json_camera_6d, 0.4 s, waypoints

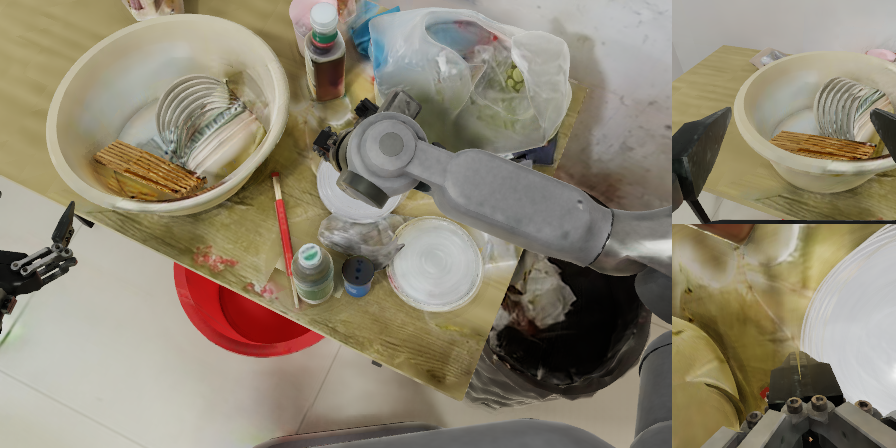R -17 -111 994, -27 -11 96, 79 54 28, 4. L -357 -28 739, 12 -80 58, 99 13 -3, 88. Camera 962, 0 -34 -94
{"right": {"position": [-0.017, -0.111, 0.994], "rotation": [0.550, -0.833, 0.060, 0.792, 0.543, 0.280], "gripper": 0.004}, "left": {"position": [-0.357, -0.028, 0.739], "rotation": [0.052, -0.583, -0.811, 0.992, 0.126, -0.027], "gripper": 0.088}}

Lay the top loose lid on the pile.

{"right": {"position": [0.003, -0.102, 0.979], "rotation": [0.545, -0.837, 0.055, 0.796, 0.537, 0.280], "gripper": 0.004}, "left": {"position": [-0.357, -0.028, 0.739], "rotation": [0.052, -0.583, -0.811, 0.992, 0.126, -0.027], "gripper": 0.088}}
